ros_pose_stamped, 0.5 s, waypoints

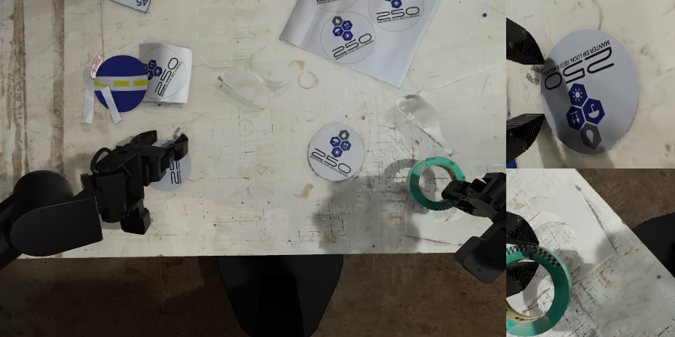R 261 -346 65, 0 0 -100, 64 77 0, 19. L 392 255 13, 47 -7 -88, 14 99 0, 60. Camera 298 8 705, 3 7 -100, 0 -100 -7
right_pose: {position: {x: 0.2610, y: -0.3463, z: 0.0651}, orientation: {x: -0.343, y: -0.939, z: 0.002, w: 0.002}}
right_gripper: {position: 0.0192}
left_pose: {position: {x: 0.3921, y: 0.2554, z: 0.0135}, orientation: {x: 0.068, y: 0.967, z: -0.018, w: 0.245}}
left_gripper: {position: 0.0597}

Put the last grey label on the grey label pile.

right_pose: {position: {x: 0.2610, y: -0.3462, z: 0.0653}, orientation: {x: -0.343, y: -0.939, z: 0.003, w: 0.002}}
right_gripper: {position: 0.0000}
left_pose: {position: {x: 0.2017, y: 0.2526, z: 0.0239}, orientation: {x: 0.066, y: 0.969, z: -0.019, w: 0.239}}
left_gripper: {position: 0.0604}
